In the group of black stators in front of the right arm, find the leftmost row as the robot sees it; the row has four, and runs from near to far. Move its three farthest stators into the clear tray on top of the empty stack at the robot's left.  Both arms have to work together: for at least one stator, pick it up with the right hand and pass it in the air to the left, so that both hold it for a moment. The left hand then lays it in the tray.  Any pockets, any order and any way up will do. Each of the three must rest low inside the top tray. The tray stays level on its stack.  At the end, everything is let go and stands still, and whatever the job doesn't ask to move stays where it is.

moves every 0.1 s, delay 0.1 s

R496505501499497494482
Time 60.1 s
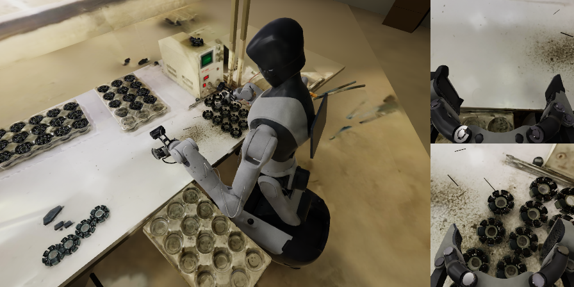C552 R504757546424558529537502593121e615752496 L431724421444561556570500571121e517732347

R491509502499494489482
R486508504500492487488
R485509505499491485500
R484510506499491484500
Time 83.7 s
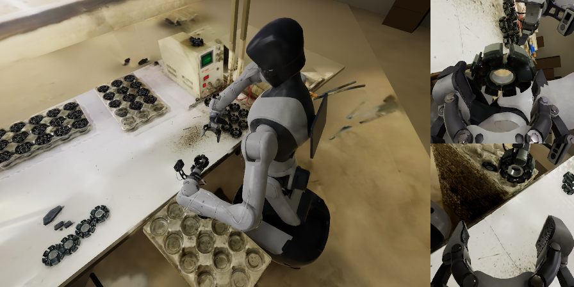C552 R491757455481530407408460506102e564697546 L479758418522531592547414518085e530712323

R513511531517500498500 L494510464484501505490
R512510531517499498500 L494510463484501504490
R513511532517499497500 L493510464484500504490
R512511532517500498500 L493510464484500504490
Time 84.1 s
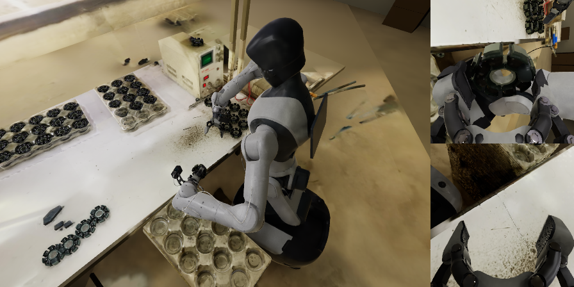C552 R498761467484554417407465495102e570689551 L476762401520555581553424538085e531703319

R513512532517500498500 L494510464484501504490
R514512531517499497500 L493510464484501505490
R513511531517499497500 L493509464485501505490
R513510531517499498500 L494509464485500504490e502484495
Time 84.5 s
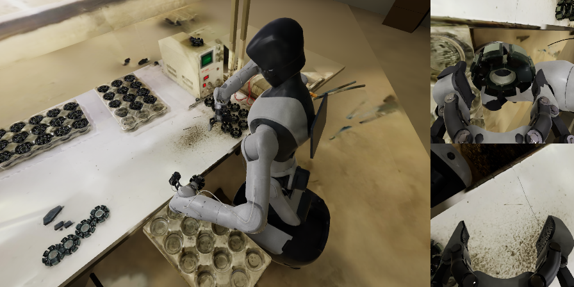C552 R503765478487572432405470486102e573683553 L474767387517573567558438553085e533698317

R514511532517500498500 L494509464484500504490e500482495
R514511532517500497500 L494509463484501504490
R514511531517499497500 L494509463484501504490
R513510531517499498500e499477497 L493510464484500504490
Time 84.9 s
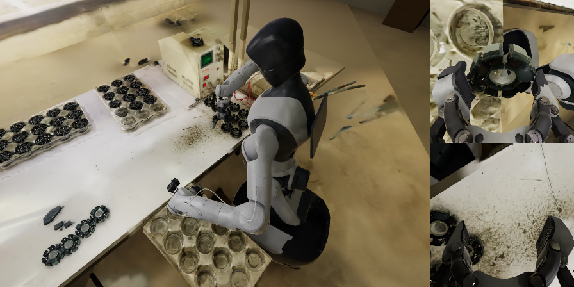C552 R508769490491586450405478479102e575676554 L471770372512586549562455564085e534694316

R514510531517499498500e497475496 L493509465484500504490
R513510533518499497500 L494509464485500504490e499486497
R513510532517499497500 L494509464485501504490e498485497
R514510531517499497500 L494509462483501503490
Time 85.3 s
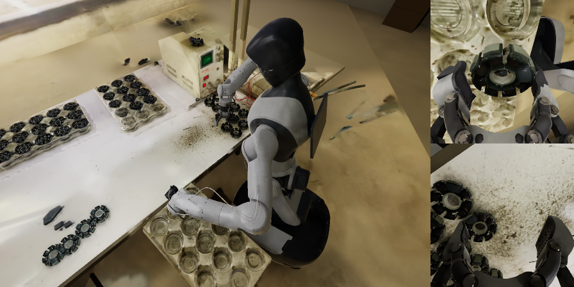C552 R513773500494595468404486475102e574670553 L468774360507595532564471571085e534691315

R514510530517499497500e492481491 L494509464484500503490
R509506519510499499500e491481490 L496505479491500502490
R507507518509499499500 L497505482492501502490
R507509520511499498500 L495507478491501503490
